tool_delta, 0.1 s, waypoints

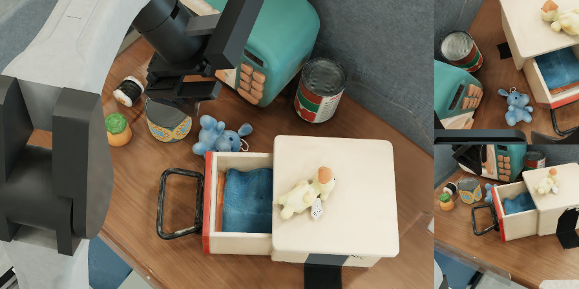R -25 664 380, 52 83 -19, -35 1 -94, 61. Camera 770, 0 91 42, 100 0 0

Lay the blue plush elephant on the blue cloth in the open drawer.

R490512508493500496501
